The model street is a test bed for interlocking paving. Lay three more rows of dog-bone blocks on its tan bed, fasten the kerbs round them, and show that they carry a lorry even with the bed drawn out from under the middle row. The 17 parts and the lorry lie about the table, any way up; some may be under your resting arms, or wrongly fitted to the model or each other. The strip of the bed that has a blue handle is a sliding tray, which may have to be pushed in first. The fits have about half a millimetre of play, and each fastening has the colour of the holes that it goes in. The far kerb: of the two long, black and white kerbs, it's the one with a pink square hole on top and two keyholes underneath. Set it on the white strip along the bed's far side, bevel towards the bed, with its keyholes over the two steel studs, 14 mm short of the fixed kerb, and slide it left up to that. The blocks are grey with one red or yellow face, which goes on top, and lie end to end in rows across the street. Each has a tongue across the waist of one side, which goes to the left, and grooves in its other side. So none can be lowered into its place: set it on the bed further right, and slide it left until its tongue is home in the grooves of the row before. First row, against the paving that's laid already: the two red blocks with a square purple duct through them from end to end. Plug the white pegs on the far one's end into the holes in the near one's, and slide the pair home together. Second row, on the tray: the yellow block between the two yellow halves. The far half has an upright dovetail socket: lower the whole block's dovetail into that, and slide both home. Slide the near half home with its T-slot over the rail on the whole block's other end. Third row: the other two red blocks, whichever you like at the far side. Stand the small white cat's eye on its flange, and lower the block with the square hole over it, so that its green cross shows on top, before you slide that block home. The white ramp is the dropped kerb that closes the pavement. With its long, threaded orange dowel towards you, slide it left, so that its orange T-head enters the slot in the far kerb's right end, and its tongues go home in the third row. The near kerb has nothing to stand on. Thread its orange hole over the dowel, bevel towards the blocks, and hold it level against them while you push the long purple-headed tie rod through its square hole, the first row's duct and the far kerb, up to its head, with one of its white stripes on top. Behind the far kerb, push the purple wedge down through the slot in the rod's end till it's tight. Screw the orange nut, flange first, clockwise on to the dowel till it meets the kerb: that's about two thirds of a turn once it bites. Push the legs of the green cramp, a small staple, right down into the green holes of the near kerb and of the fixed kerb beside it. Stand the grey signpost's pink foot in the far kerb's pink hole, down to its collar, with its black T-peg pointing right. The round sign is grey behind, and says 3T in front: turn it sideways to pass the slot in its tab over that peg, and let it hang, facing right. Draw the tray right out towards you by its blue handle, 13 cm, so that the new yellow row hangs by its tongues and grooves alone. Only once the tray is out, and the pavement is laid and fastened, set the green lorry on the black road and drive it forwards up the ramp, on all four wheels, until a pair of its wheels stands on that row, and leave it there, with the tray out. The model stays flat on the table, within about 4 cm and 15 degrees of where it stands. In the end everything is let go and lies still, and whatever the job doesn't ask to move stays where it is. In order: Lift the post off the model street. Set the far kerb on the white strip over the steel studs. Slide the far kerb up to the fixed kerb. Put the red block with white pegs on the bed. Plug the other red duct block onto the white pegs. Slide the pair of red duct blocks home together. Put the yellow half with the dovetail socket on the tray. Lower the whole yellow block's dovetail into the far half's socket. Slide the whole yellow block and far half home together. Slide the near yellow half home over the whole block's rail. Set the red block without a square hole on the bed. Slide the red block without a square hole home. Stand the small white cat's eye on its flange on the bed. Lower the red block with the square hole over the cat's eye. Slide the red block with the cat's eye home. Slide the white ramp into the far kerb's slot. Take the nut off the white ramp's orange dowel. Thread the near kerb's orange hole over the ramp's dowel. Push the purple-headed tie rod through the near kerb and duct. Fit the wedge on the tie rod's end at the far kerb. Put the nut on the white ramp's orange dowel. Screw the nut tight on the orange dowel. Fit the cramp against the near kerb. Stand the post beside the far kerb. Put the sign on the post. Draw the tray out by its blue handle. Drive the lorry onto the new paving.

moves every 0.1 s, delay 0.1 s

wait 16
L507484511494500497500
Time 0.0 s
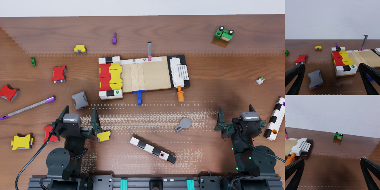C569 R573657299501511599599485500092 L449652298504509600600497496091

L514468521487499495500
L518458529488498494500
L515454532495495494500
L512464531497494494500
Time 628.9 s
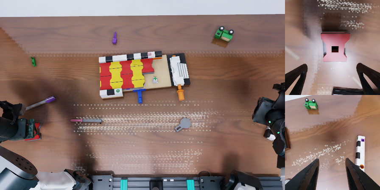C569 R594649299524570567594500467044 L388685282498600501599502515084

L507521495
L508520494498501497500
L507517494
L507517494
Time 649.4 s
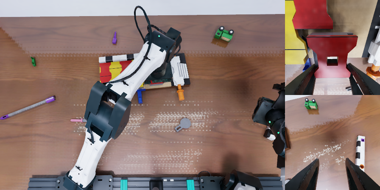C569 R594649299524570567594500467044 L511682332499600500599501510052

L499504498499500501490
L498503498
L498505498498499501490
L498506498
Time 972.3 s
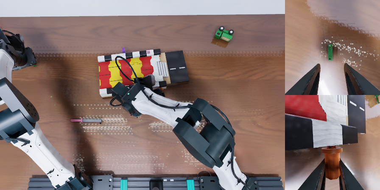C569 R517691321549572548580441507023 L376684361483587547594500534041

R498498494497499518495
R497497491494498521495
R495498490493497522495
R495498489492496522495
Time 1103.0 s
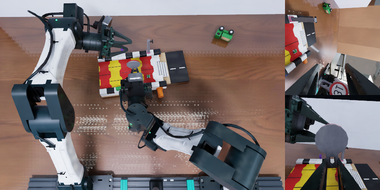C569 R492649330494499600599491506017 L487643348594534508533406511045

L487493494474488501500
L487491495475488501500
L487490494475488501500
L487491494475488501500
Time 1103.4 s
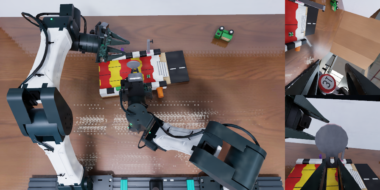C569 R492649330494499600599491506017 L485640344593536507530413540045

L487490494476488501500
L488490494476488501500
L488489493476488501500
L488490493475488501500
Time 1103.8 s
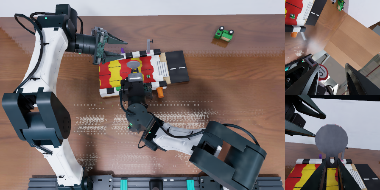C569 R492649330494499600599491506017 L484637340593537507525427563045

L488491493475488501500
L488491493475487501500
L488490493475487501500
L488490491474487501500
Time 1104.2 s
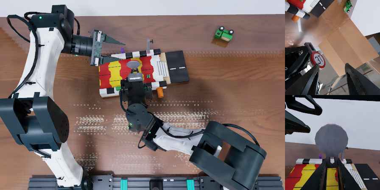C569 R492649330494499600599491506017 L483634336592538506517445582045

L488493491473488501500
L488494491474488501500
L489493492475488502500
L489491492475487502500
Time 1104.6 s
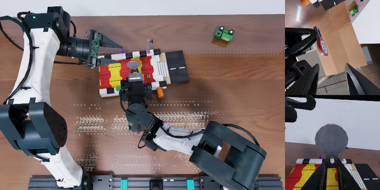C569 R492649330494499600599491506017 L481631331592539504508470595045

L490493492476488502500
L489497493477488502500
L490505497484491502500
L491511499489494502500
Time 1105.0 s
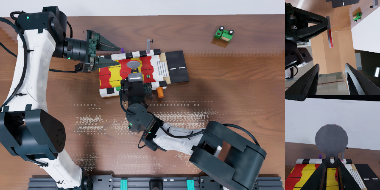C569 R492649330494499600599491506017 L481627328591540504499491600045

L492515501493496502500
L492516504496497502500
L492515504497498502500
L493514503498498502500
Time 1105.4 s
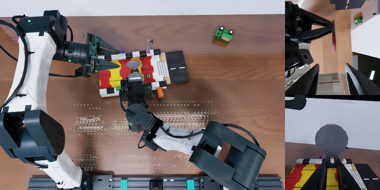C569 R492649330494499600599491506017 L480630327591540504497498600045

L493512503499498502500
L493510503498498502500
L493506502499498502500
L493505503499498502500
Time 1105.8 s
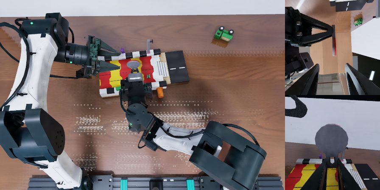C569 R492649330494499600599491506017 L480632327591540504497498600045

L493505503499498502500
L493505503499498502500
L493505503498498502500
L493505503499498502500
L493505503499498502500
L493505503499498502500
L493505503498498502500
L493505503498498502500
L494505503499498502500
L494504503
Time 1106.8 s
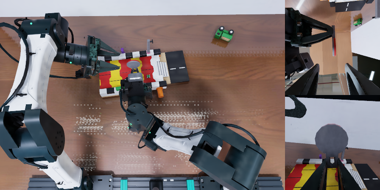C569 R491649330494499600599491506017 L480632327591541504496498600045

L494504502
L494504502
L494504502
L495504502
L495504502
L495503502
L495503502
L495503502
L495503502
L495503502
L495503502
L496503502
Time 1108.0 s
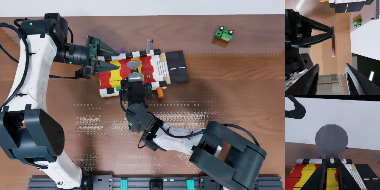C569 R491649330494499600599491506017 L480633327591541505496498600045

L497502501
L498502501
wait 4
L509505501499501500500
L517508502
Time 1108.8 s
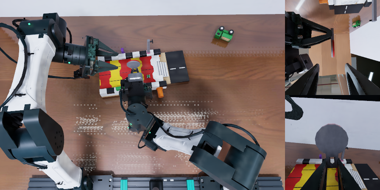C569 R491649330494499600599491506017 L479633328590542506495498600045

L517507500497501500500
L521505496495501500500
L520503496496501500500
L518503496496501500500
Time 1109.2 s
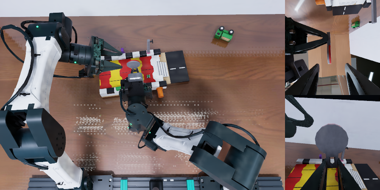C569 R491649330494499600599491506017 L482636329590542506495497600045

L517503496496501500500
L515503496
L515503496
L512501495
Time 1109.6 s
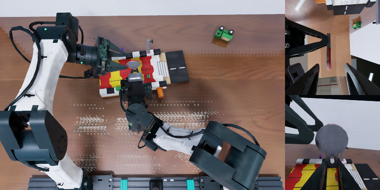C569 R491649330494499600599491506017 L486638330590543505495499600045

L512501496
L513502496
L515502496
L512502495
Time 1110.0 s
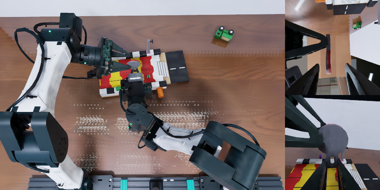C569 R491649330494499600599491506017 L488639330590543505494499600045

L509500495
L507499496
L506499496
L507499496
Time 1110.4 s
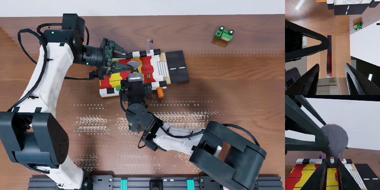C569 R491649330494499600599491506017 L489639329590543505494501600045

L506499496
L506498496
L507498496
L506498496
L507498496
L507499496
L506499496
L506498496
L507498496
L506498496
L506498496
L507498496
L507498496
L506499496
L506498496
L506498496
L506498496
L507498496
L506498496
L505499497
L506499496
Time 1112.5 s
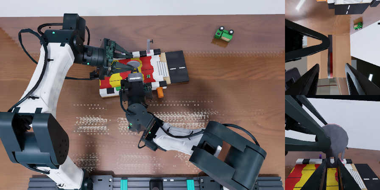C569 R491649330494499600599491506017 L490639329590543505494501600045

L508498495
L508498495
L506498496
L505500497
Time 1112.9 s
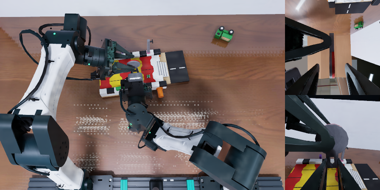C569 R491649330494499600599491506017 L491638328590543505495500600045

L504501498
L502501499
L499501501
L498501501
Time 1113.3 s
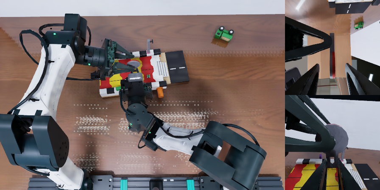C569 R491649330494499600599491506018 L491639328590543505495501600045

L499500502
L500500504
L500500504
L500500505
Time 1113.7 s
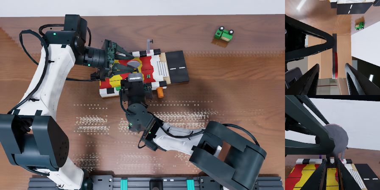C569 R491649330494499600599491506018 L491639328590543504495501600045

L500500505
L500500505
L500500505
L500500505
L500501504
L500502503
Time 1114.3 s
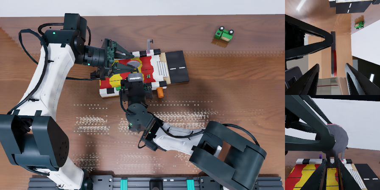C569 R491649330494499600599491506018 L491638328590543504496500600045

L500503502
L500502502
L500502502
L500502502
L500502502
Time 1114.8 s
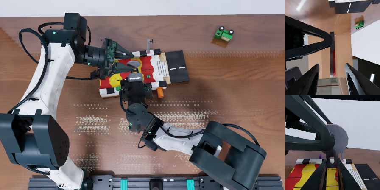C569 R491649330494499600599491506018 L491638328590543504496499600045

L500502501
hold
hold
hold
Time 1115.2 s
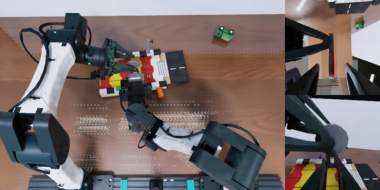C569 R491649330494499600599491506018 L491639329590543504496500600045

L500500500500499499460
L500500500500499499460
L500500499499499500479
L500501499500499500495
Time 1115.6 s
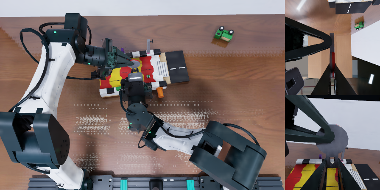C569 R492649330494499600599491506018 L491639329590543504496501600006

L500500499500500500495
L500501499500500500495
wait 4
R500500499500500500524
R500500499500500500524
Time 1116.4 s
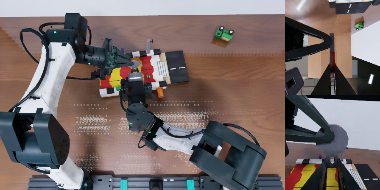C569 R492649330494499600599491506022 L491639329590543504496501600006

R500500500500500500514
hold
hold
hold
R501500490
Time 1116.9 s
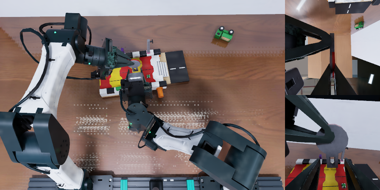C569 R492649330494499600599491506040 L491639329590543504496501600006

R501501483
R501501478
R504501483
R507501486
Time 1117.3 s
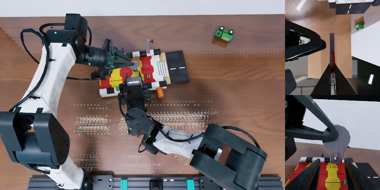C569 R490649326492499600599492508040 L491639329590543504496501600006

R508502487
R506502485
R506502485
R506501486
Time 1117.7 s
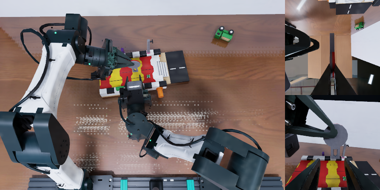C569 R490649323492498600599492508040 L491639329590543504496501600006

R507501487
R507501488
R506502491
R506502493
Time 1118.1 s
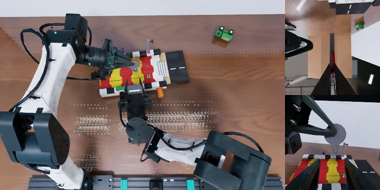C569 R491649320492498600599492508040 L491639329590543504496501600006

R506502495
R505502495
R505502495
R505502495
R505502495
R505502495
R505502495
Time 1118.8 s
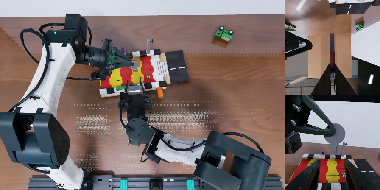C569 R491649320493498600599492507040 L491639329590543504496501600006

R504501496
R502500498
hold
hold
